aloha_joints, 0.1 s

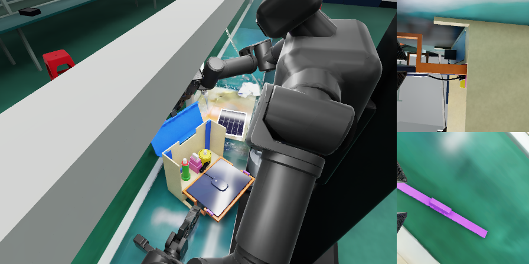R joints -34 -43 52 -112 -116 -3 -80, 495 -172 147, 48 -5 -88, -56 -79 -26, 33. L joints -10 51 -43 -67 61 49 -85, 203 208 57, -5 -100 -3, 3 -3 100, 13. Camera 47 545 788, 29 -67 -69, -92 -40 0
[-0.166, 0.886, -0.747, -1.166, 1.057, 0.862, -1.491, 0.12, -0.600, -0.755, 0.903, -1.959, -2.016, -0.056, -1.390, 0.30]

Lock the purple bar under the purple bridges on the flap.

[-0.166, 0.886, -0.747, -1.166, 1.057, 0.862, -1.491, 0.13, -0.654, -0.649, 0.923, -1.775, -2.086, -0.115, -1.387, 0.29]
